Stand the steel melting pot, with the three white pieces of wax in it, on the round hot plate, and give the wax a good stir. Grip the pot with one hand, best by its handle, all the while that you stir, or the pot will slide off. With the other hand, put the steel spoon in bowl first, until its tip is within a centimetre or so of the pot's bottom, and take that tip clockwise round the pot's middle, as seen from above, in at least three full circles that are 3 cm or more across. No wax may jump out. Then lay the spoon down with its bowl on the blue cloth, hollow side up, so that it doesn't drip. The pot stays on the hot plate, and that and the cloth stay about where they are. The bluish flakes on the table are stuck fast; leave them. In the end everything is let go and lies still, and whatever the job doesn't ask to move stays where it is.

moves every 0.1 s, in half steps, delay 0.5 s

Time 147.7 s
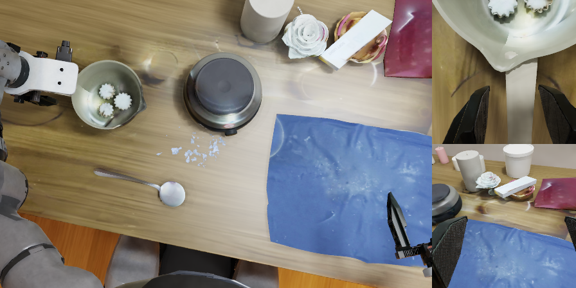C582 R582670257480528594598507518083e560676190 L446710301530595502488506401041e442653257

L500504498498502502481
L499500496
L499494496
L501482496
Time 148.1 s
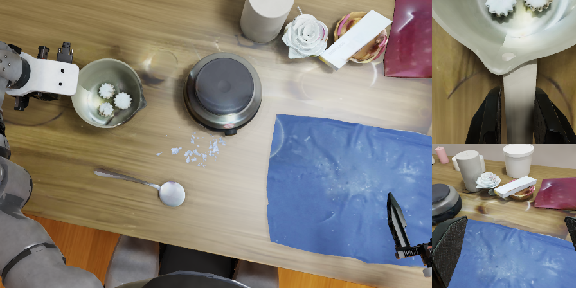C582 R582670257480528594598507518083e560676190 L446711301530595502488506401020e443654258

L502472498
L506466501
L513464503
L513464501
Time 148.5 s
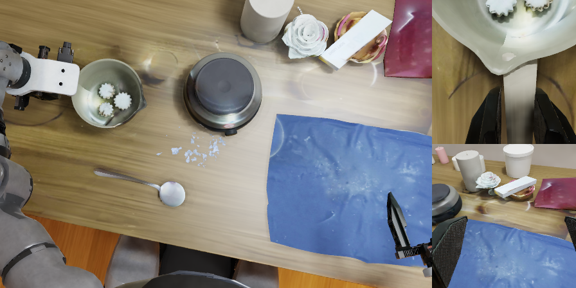C582 R582670257480528594598507518083e560676190 L446711301529596502487506401020e442653258

L513464501e484472493
L511470502e489474496
L510476500
L512480499
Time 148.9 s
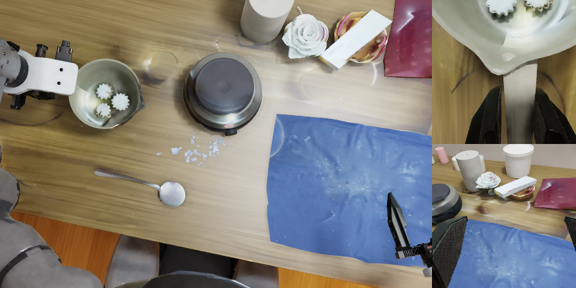C582 R582670257480528594598507518083e560676190 L446707300527596501486504401020e439651256

L509480504
L505486505
L503492503
L503492503
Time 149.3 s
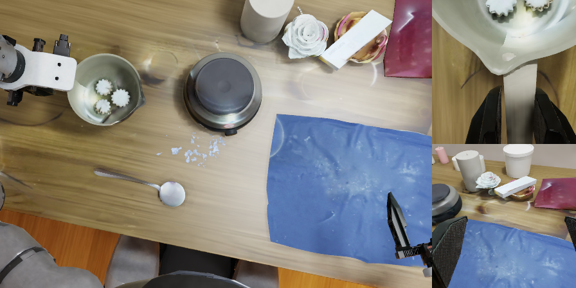C582 R582670257480528594598507518083e560676190 L447702300528596501486505401020e437648255

L503492503
L501492504
L501494504
L501494504
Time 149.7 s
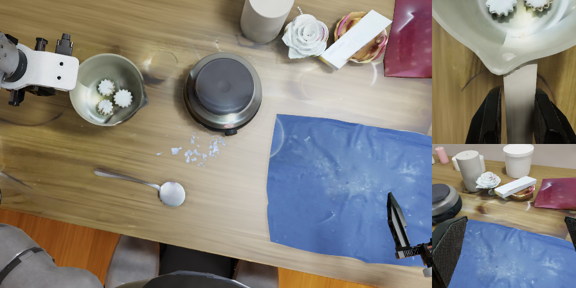C582 R582670257480528594598507518083e560676190 L448700300528596500486504401020e436647254

L503496503
L503496503
L500498502
hold
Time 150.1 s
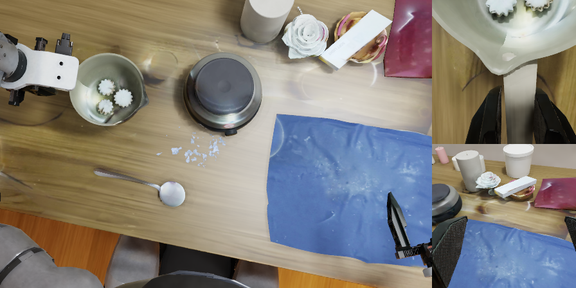C582 R582670257480528594598507518083e560676190 L448700300528596500487504401020e436647254

hold
hold
L508494498
L516486499500498500490
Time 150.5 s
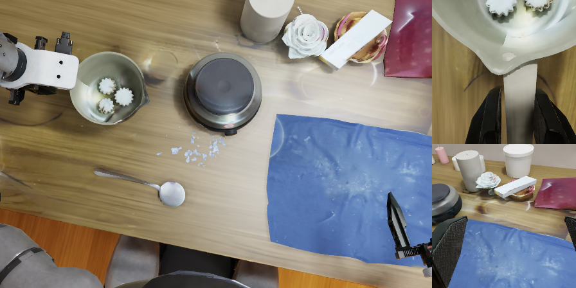C582 R582670257480528594598507518083e560676190 L448699300529596501487505401020e436646254

L524480497500496500490
L528480498
L530478498500496500490
L530478498500496500490
L528478498500494500490
L530480498
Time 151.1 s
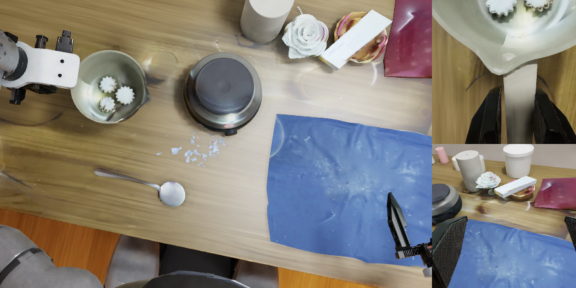C582 R582670257480528594598507518083e560676190 L449698300529596501488505401020e436646254

L531482500500494500490
L533484499
L533486499500494500490e503484505
L534488497500494500490e503484505
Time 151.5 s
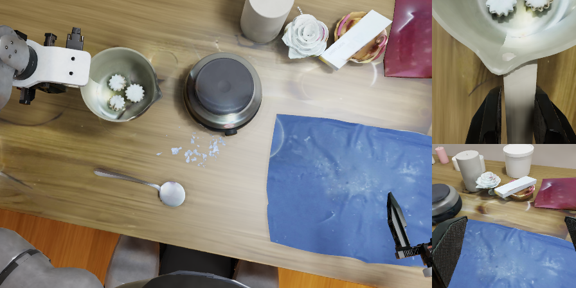C582 R582670257480528594598507518083e560676190 L454694300528596502491505401020e435644253

L525496495
L525504493496494501490
L528502498
L536502496500496500490
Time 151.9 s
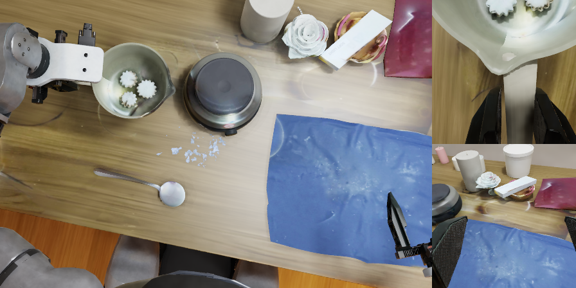C582 R582670257480528594598507518083e560676190 L459690300528596503494505400020e435642253

L536500496502494502490
L536500498500494502490
L536500498500494500490
L525502501
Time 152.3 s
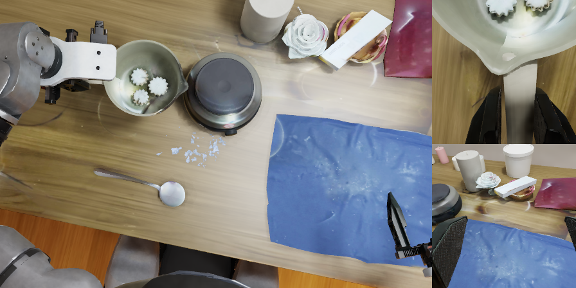C582 R582670257480528594598507518083e560676190 L464689299528596504498505400020e436640254

L524502499502496502490
L531500500502496502490
L536500498502496502490
L535502499500494502490
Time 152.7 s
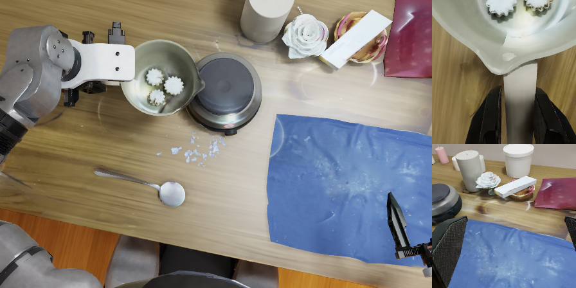C582 R582670257480528594598507518083e560676190 L470689299528596505501504400020e437641256

L535502499500494500490
L535502501502494500490
L527500500
L529500502502496502490
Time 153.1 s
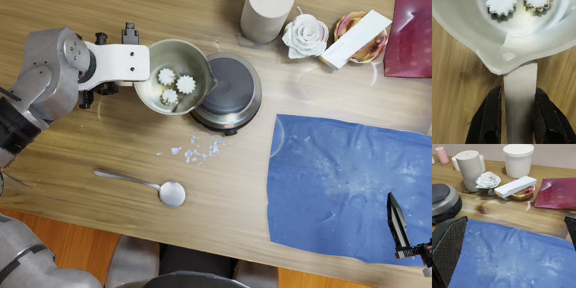C582 R582670257480528594598507518083e560676190 L475689298528596506504505400020e439642258

L531498502502496502490
L535500501502496502490
L529502500502494502490
L529500500
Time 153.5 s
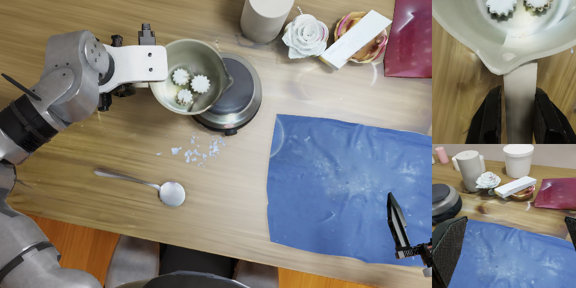C582 R582670257480528594598507518083e560676190 L480690298528596506508504400020e442643260

L527498502504496501490
L525498503
L519498502502498502490
L517500503
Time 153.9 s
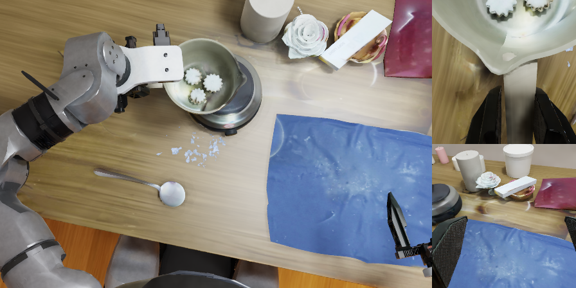C582 R582670257480528594598507518083e560676190 L486690298528596507511504401020e446643262

L517502504504498499490
L517504504
L517504503
L515504503502498500490
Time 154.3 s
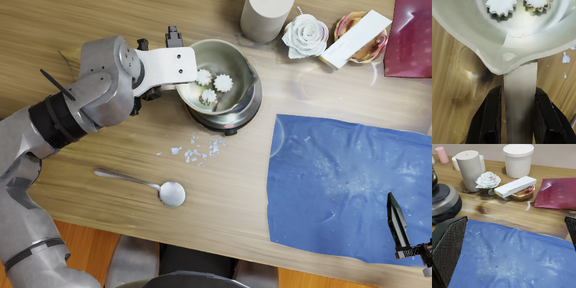C582 R582670257480528594598507518083e560676190 L490690297527596507514503401020e449644264

L515504503
L515504503
L513502503
L509504504504498501490
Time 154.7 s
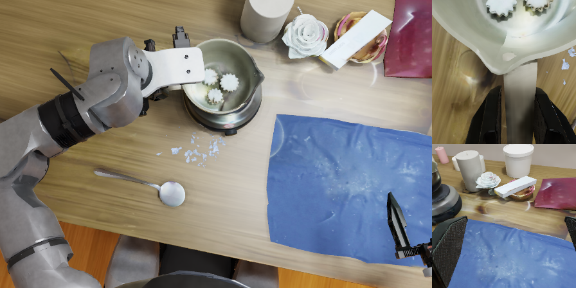C582 R582670257480528594598507518083e560676190 L492691297527596508515504401020e451645265

L505506505
L505508503
L505508503
L507508503
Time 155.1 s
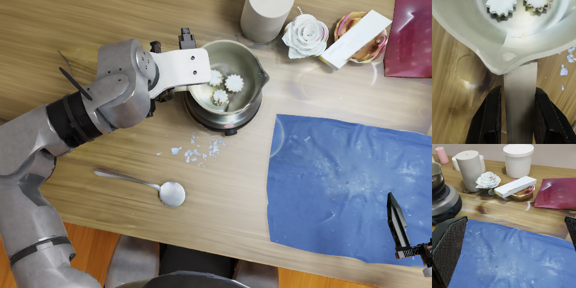C582 R582670257480528594598507518083e560676190 L494692297527596508516503401020e452646265

L507506503
L505506505
L505508505
L505506505
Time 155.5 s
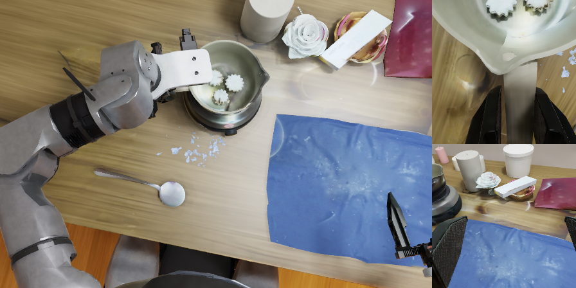C582 R582670257480528594598507518083e560676190 L494693297527596508518504402020e453647265

L503506503
L502504502
L502504502
L502504502
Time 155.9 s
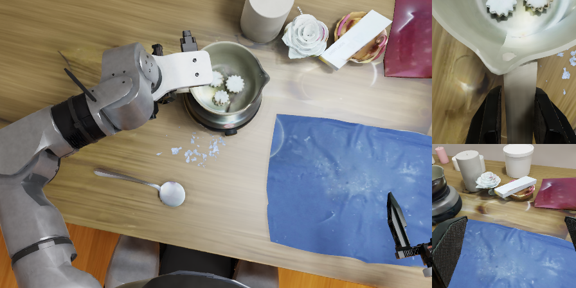C582 R582670257480528594598507518083e560676190 L495694297527596509518504402020e453647265

L502504502
hold
hold
hold
hold
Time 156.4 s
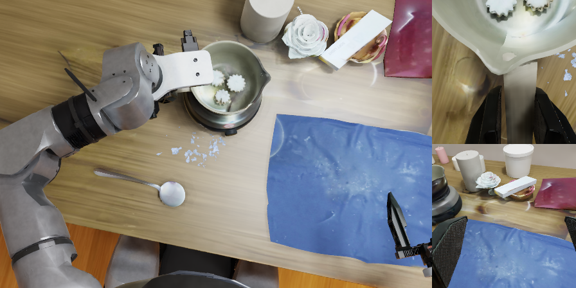C582 R582670257480528594598507518083e560676190 L495694297527596509518504402020e453648265

R492504500500496498500 L498502498498500500535
R482508500497490497500 L498502498498500500535
R471510500497486495492 L496494499500502498527
R467512501496484493492 L494486499500502498507
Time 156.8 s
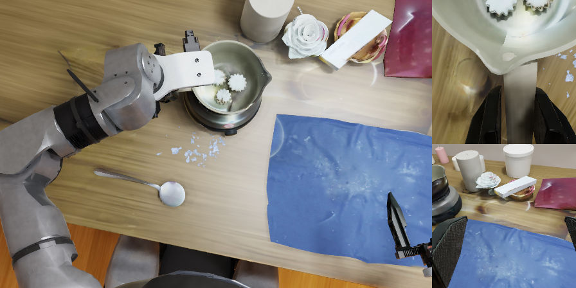C582 R582670257480528594598507518083e560676190 L495694297527596510517505402020e453648265

R465512501498482490495 L493482497
R465514501496482491500 L495480497
R471510500496486493500 L498480498
R475508499497486495493 L494474499
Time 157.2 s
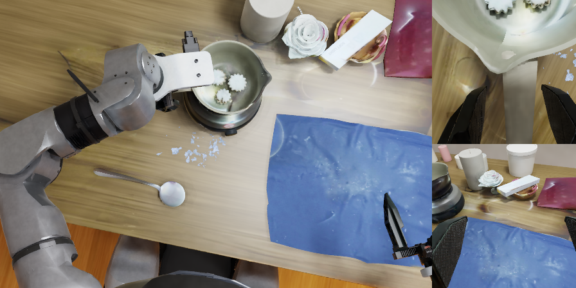C582 R580671257477528593597507522081e559676190 L495695297527596510518505402050e453648265

R475508499499486494493 L491468498501502496500
R473510500498486492500 L487464497501504494500
R473510500496486493500 L489462496501504494500
R474510502497486495500e505492487 L491460496501504494500
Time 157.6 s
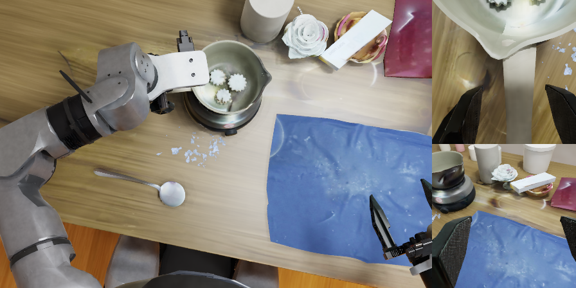C582 R574673257470531590595503531075e559676188 L493693297526596509517504402053e451647265

R473510500497486495500e505490487 L493462495501504494500
R478506501499488496500 L495470497501504496500
R478506501499490496493 L494474489501506494500
R476506501499488494493 L490476484500508492500
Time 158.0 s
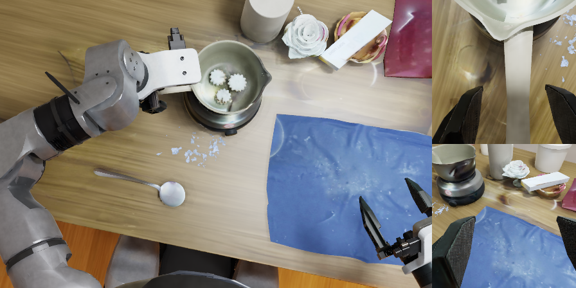C582 R570674257463534587592501539069e559676187 L490689296527596509517504402053e449645264

R471510500498486492500 L487476478499508488500
R473510500498486492500 L490478473497508488500
R473510500496486493500 L490478473497510488500
R473510500496486493500 L490478473499510488500
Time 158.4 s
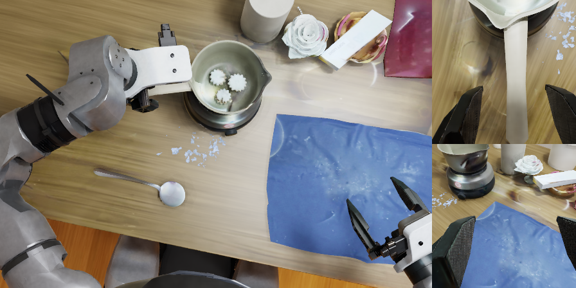C582 R566676257458537583589499546067e559675186 L488685296529595508516504401053e446642263

R482508500499490494500 L496484482500506492500
R482508500499490494493 L498488482500508490491
R480508500499488494493e511490494 L495494477497508488491
R475510499497486495500e511488494 L490496471497510486495
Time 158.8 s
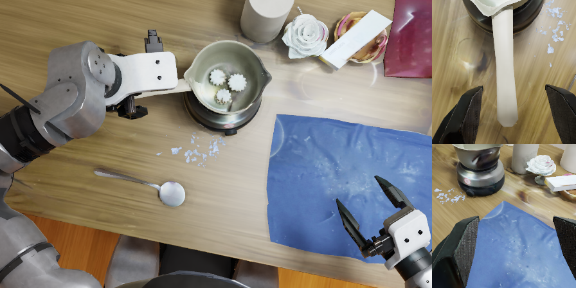C582 R561678257453539579585497552062e559675185 L484682292533594507513503401053e441641259

R473508500497486495500 L494492471501512485500
R471508500499486496500 L494490471501512485500
R471508500499486494500 L496490470501512484500
R480506500499490494500 L500490480501510485500
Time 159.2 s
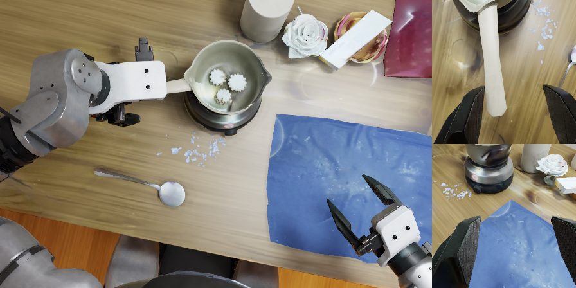C582 R558679257449542575581495558058e560674185 L482681288537593504509501400048e437640256

R478508501499488494493 L499498484501510485500
R474510502498486492493 L495506485501510484500
R469512500498484492500 L490512484498512482500
R469512500498484490500 L493508487500512482500
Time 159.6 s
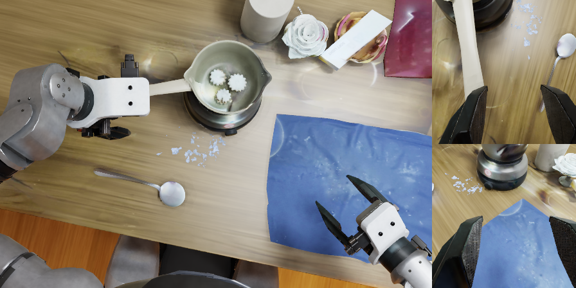C582 R553681257444545570576494565056e561673185 L479681283543590500504499400045e432640250

R469512500498484492500 L494506489502512481500
R467512501496482493492 L492510490500512482500
R467512501496482493492 L492512491500512482500
R467512501496482491500 L491514494500512482500
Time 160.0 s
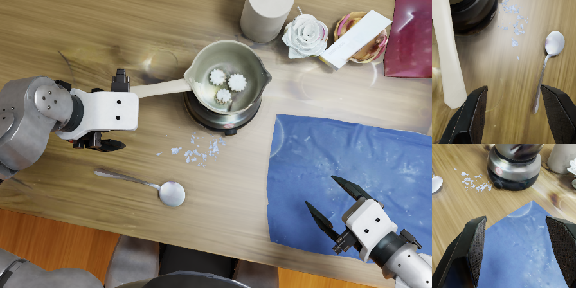C582 R549683257440548564570493571049e562673186 L478684279549587496498497400045e429639245

R467512499496484493500 L490518492500512482500
R467512499498484492500 L488518492500512482500
R469514498498484492493 L485520489499510484500
R469514500498484490493 L485522489499510484500
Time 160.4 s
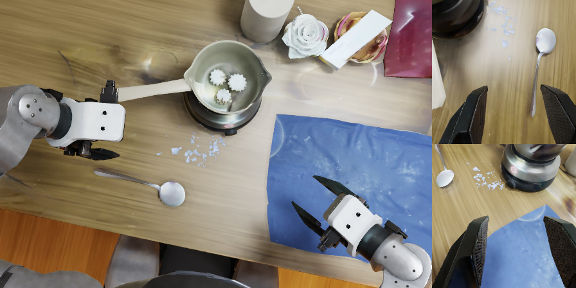C582 R543685257436551557562491578044e564672187 L476687276557582491490496401045e427639241

R467512501496484493500 L485522489499512486500
R467512501496484493500 L483522489499512486500
R469514500496484493500 L481524488497510486500
R469514498496484491493 L481524486497510486495
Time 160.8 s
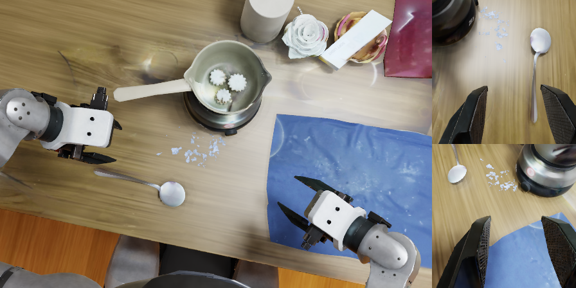C582 R538687257432555549553491584040e566672190 L474691274564575487483497402045e426642240

R469514498496484493493 L481522488497510486495
R467514499498484492500 L481522488497510486500
R467514501498482492500e511496532 L481524488497510486500
R469514500496484491500e509496535 L481522488499510488500
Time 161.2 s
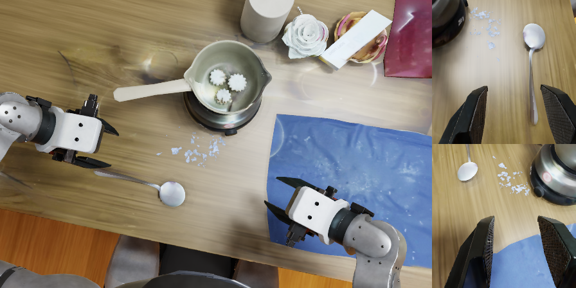C582 R532689257430559540543490590036e567672194 L472696272570569481476498403045e427648239

R471514500494484493493 L482514492500508490500
R469514500494484493493 L484510493501506494500
R469516500496484493500 L489506496501504494500
R469516500496484493500 L491504498501502494500e507498513
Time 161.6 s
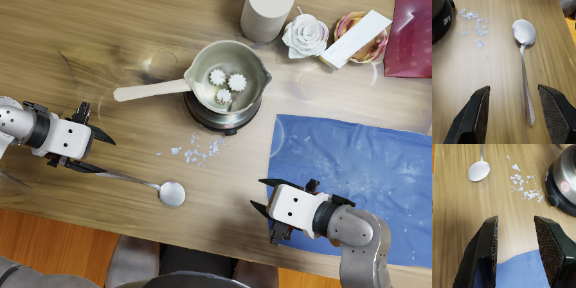C582 R526691256429563532533490594029e568673199 L470700270574562475470498405041e428654239

R469516500496484493500 L493504497499502494500e507498515
R469514500496484493492 L493502497
R469514500496484493492 L495502497
R469514500496484493500
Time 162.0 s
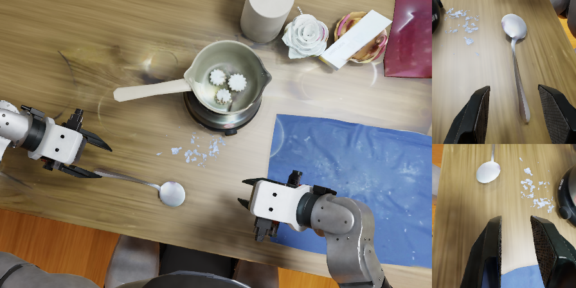C582 R521693257429567523522490597023e569672205 L468704268576558471464499407041e431659240

R470514502496484491500 L498496502
R469514500496484491500 L498494502
R469514500496486493494 L500494502e498486509
R471514500496486493494 Le498484511
